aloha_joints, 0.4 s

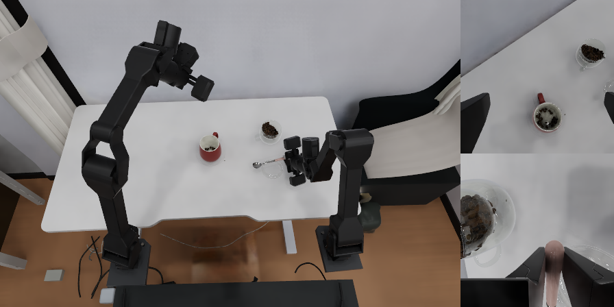R joints 5 129 35 47 -14 83, 387 -228 57, 64 30 -71, -69 -18 -70, 9. L joints -21 110 117 -59 11 13, 450 103 417, 49 -38 -78, -61 -80 0, 86. Camera -170 22 1032, 51 -3 -86, -4 -100 1
[-0.360, 1.924, 2.042, -1.036, 0.186, 0.232, 1.00, 0.085, 2.249, 0.615, 0.821, -0.241, 1.452, 0.11]

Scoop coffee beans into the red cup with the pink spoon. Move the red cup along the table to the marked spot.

[-0.360, 1.924, 2.042, -1.036, 0.186, 0.232, 1.00, 0.058, 2.261, 0.576, 0.855, -0.266, 1.515, 0.00]
